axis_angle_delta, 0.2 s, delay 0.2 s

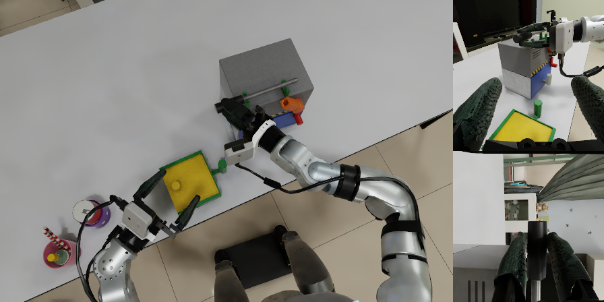R 446 -13 244, 86 49 -11, 13 -1 99, 20. L 320 131 236, 56 -82 -7, -83 -56 -1, 74. Camera 175 81 869, 28 -10 -96, -33 -94 0

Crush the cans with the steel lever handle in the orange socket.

right position: 0.6 0.3 -1.4; rotation: -0.58 -0.29 -0.76 2.7; gripper: 0.0
left position: 0.0 0.0 0.0; rotation: -0.89 0.41 0.21 0.1; gripper: 7.4
